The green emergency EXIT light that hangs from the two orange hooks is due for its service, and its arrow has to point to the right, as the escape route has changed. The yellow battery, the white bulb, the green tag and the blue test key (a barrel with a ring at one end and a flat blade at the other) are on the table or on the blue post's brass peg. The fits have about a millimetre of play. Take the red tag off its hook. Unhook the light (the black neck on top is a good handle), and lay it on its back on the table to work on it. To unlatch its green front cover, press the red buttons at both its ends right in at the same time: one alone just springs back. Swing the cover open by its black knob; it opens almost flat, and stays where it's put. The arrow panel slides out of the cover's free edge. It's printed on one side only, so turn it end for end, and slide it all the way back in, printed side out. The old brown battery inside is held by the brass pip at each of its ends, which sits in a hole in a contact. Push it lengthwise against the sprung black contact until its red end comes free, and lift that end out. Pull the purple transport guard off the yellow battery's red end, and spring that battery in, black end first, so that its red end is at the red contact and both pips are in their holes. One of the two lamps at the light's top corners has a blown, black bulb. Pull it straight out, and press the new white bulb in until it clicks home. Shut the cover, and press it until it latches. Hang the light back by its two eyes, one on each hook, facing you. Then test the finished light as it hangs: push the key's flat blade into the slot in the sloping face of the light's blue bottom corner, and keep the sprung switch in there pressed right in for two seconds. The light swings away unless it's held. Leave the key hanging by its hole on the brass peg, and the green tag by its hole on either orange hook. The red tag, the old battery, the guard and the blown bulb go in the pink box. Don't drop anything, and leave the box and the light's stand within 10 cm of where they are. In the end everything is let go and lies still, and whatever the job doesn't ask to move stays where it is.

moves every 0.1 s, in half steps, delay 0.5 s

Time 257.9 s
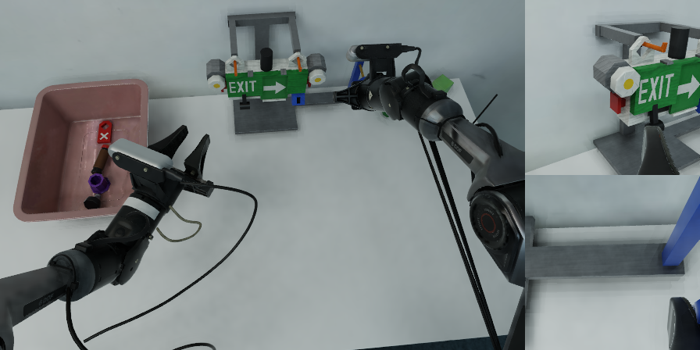C563 R551659376495578563600501507017 L473630334544503590590501456036

R506512501
R508510501
R506508501
R506508501
R506508501
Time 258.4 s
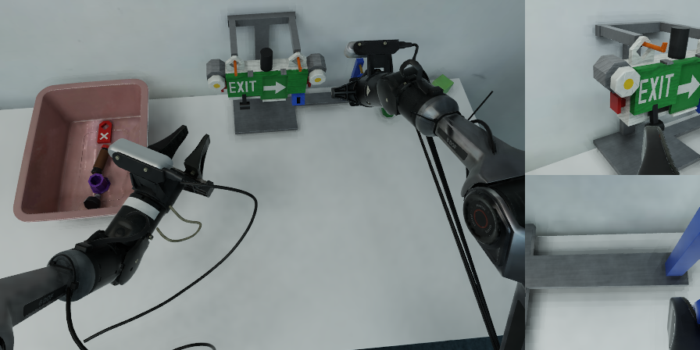C563 R551659378495578563600501507017 L473630334544503590590501456036

R506508501
R506508501
R506506501
R504506498
R502504498
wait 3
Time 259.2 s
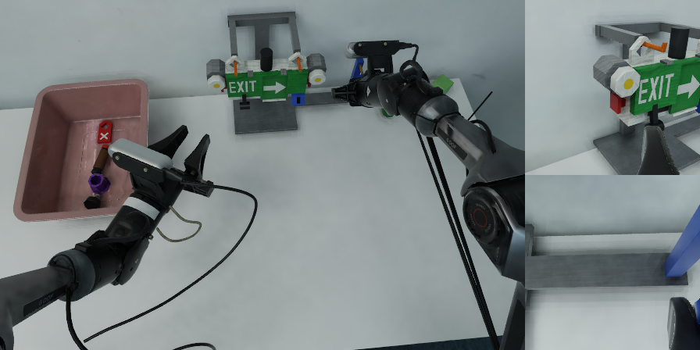C563 R551660378495578563600501507017 L473630334544503590590501456036

R500500500500498498524
R500500500500498500524
R500500500500498500516
hold
R500496502
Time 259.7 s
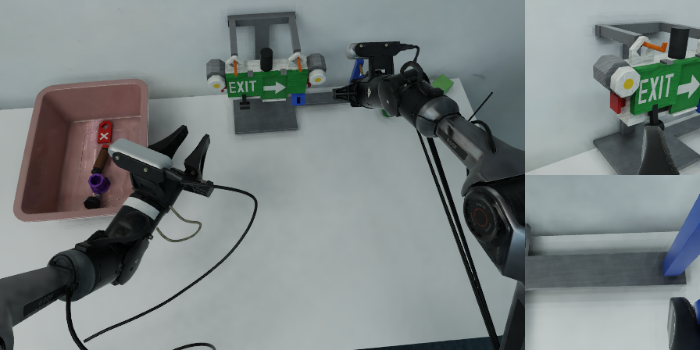C563 R552660378495578563600501506017 L473630334544503590590501456036

hold
hold
hold
hold
hold
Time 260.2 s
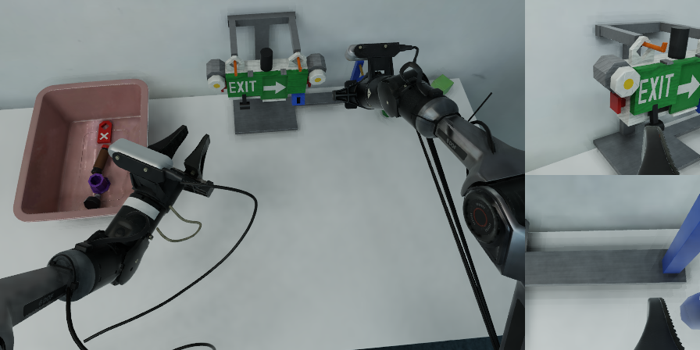C563 R552661378495578562600500507040 L473630334544503590590501456036

hold
R499480488
R498466476
R499442454
R500424442
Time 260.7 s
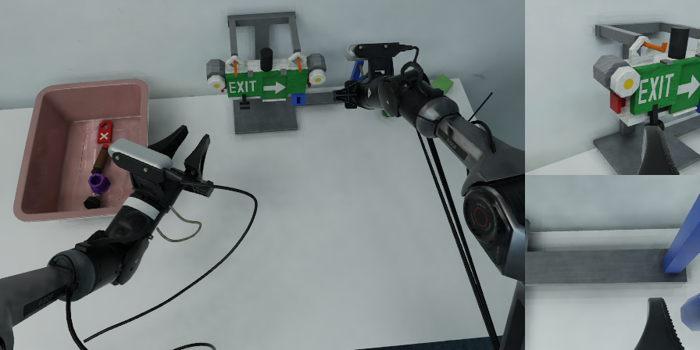C563 R552661378495578562600501507040 L473630334544503590590501456036

R520458438492500497500
R542498440482500494500
R550530445477498494500
R557548474476498496500
R556552500480496498500
R553556517484496498500
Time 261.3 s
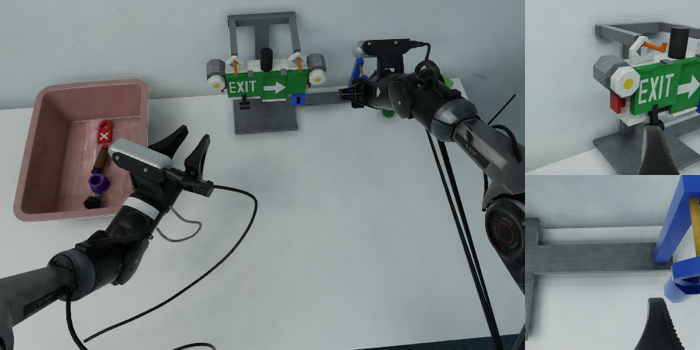C563 R553652372495577563600501507040 L473630334544503590590501456036

R539546516488496499500
R530536521492496499500
R524526524496496500500
R521522526
R520520520496496502500
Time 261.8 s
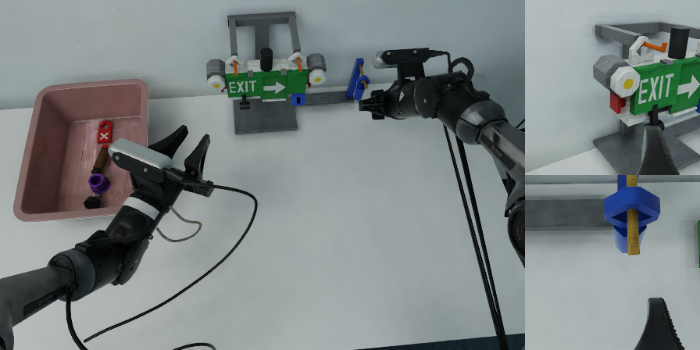C563 R563657367496584554600499508040 L473630334544503590590501456036

R515516516
R511514511
R509512511
R507510509
R507510509
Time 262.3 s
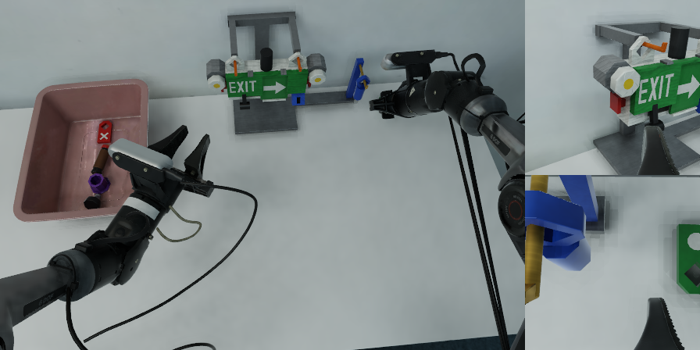C563 R570664372495585552599499511040 L473630334544503590590501456036

R507510509
R506510505
R502506500
R500504498
R498502496
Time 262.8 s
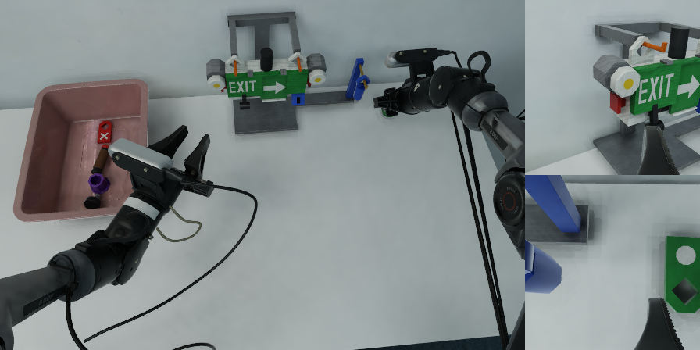C563 R573667375494586551599500512040 L473630334544503590590501456036

R498502496
R498502496
hold
hold
hold
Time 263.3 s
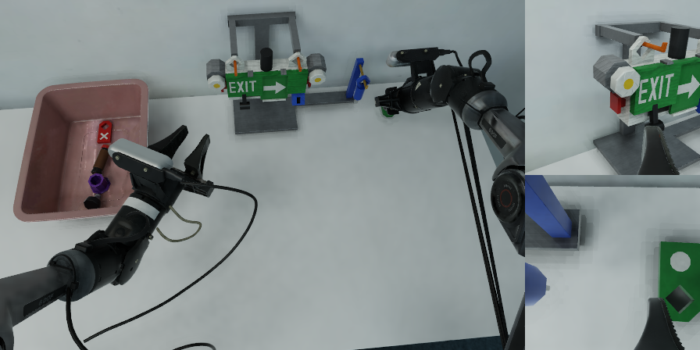C563 R574668377494586551599500512040 L473630334544503590590501456036

hold
R497514508
R496526516
R494530518
R494528518502502500500
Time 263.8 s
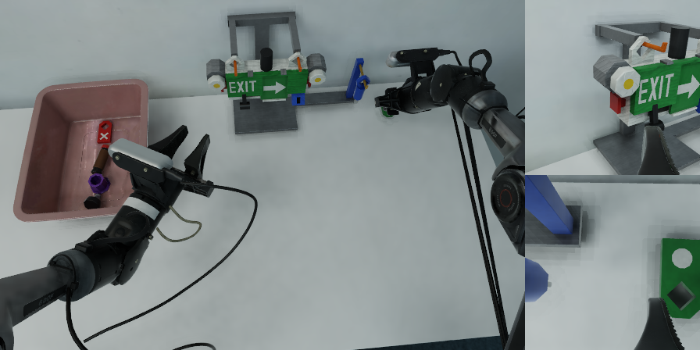C563 R573668376494586550599500512040 L473630334544503590590501456036

R493516513
R492510515
R492506517
R492508517
R492510517
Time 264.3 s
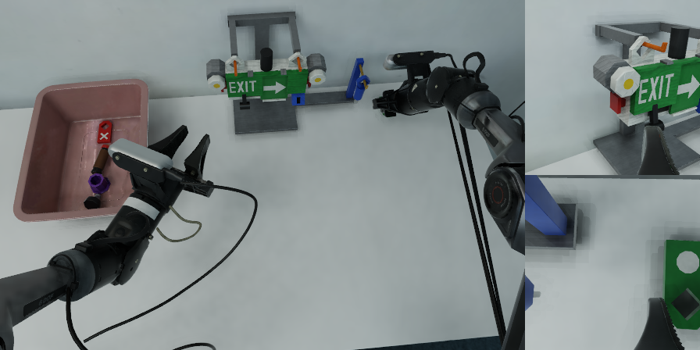C563 R574673378494587549599500512040 L473630334544503590590501456036

R492510517
R493506513
R493500509
R493496509
R493494509
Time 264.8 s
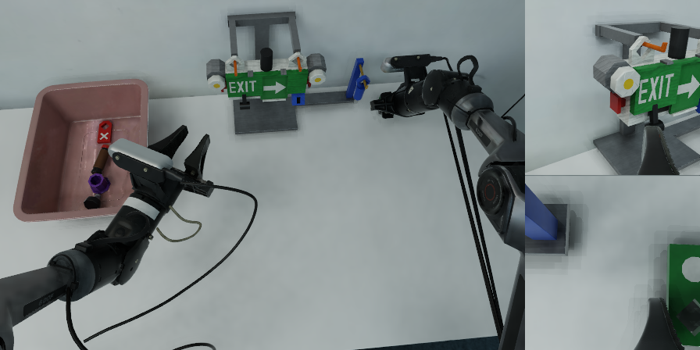C563 R574676379494587549599501511040 L473630334544503590590501456036

R493494507
R493496507
R495496506
R496498502502500500476
R500500502502500500476
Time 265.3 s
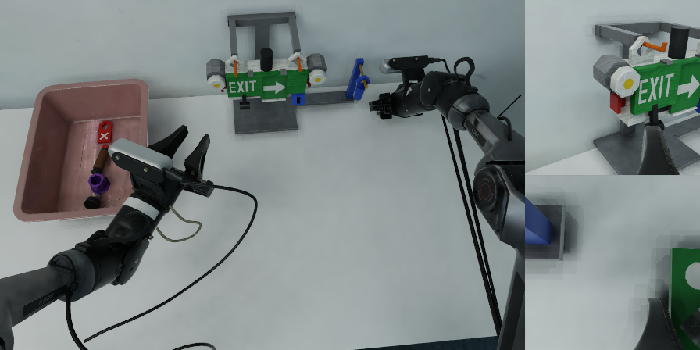C563 R574678380494587549599501511040 L473630334544503590590501456036

R500500500500500500488
R500502498500500500490
R500502498500500500490
R500502498500500500490
hold
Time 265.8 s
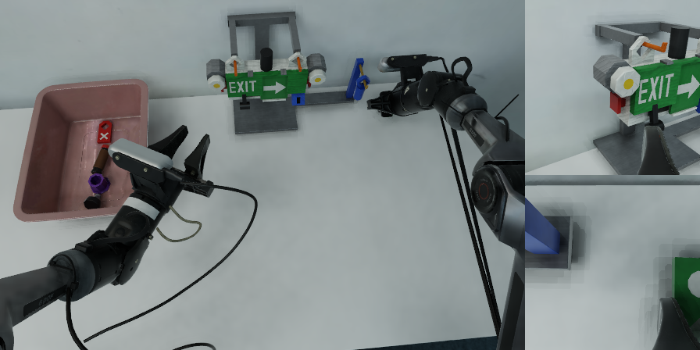C563 R572677381494586550599501511028 L473630334544503590590501456036

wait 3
R508466477
R515432455
R505418448499490492490
R495416451502478484490
R482444458498468476490
R474470463497462470490
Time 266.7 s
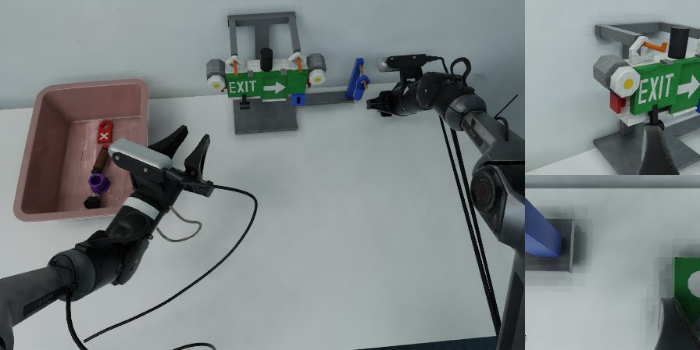C563 R572677381494586551599501511027 L473630334544503590590501456036

R467484469497458468490
R469488471497458466490
R471486473499458466490
R472484475499458468490
R474484475499458468490
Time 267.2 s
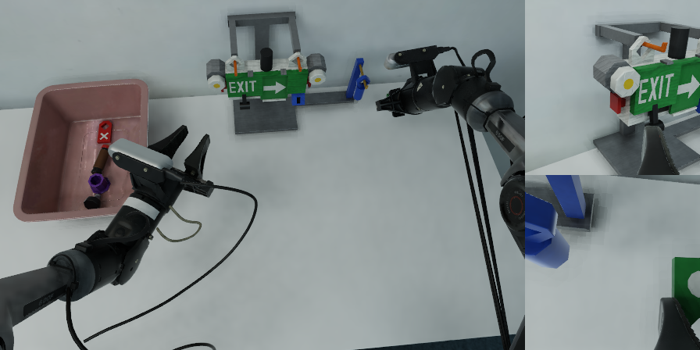C563 R572664373495586551597493521027 L473630334544503590590501456036

R474482475499458468490
R476482476499458466490
R476484476499458466490
R476484476499458466490
R476484476499458468490
